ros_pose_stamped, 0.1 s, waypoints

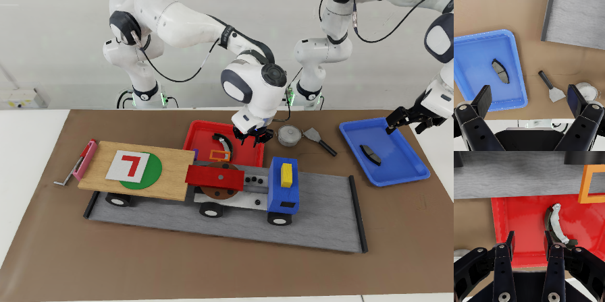R 456 47 158, -13 -7 -99, -17 -98 10, 40. L 547 484 322, -10 -1 -99, 0 -100 1, 88. Camera 1029 -78 907, -58 5 -81, 4 100 3
right_pose: {position: {x: 0.4561, y: 0.0467, z: 0.1585}, orientation: {x: 0.993, y: -0.088, z: -0.064, w: 0.043}}
right_gripper: {position: 0.0405}
left_pose: {position: {x: 0.5470, y: 0.4835, z: 0.3217}, orientation: {x: 0.999, y: 0.000, z: -0.052, w: 0.004}}
left_gripper: {position: 0.0875}

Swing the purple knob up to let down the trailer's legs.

right_pose: {position: {x: 0.4419, y: -0.0465, z: 0.1941}, orientation: {x: 0.992, y: -0.087, z: -0.094, w: 0.012}}
right_gripper: {position: 0.0404}
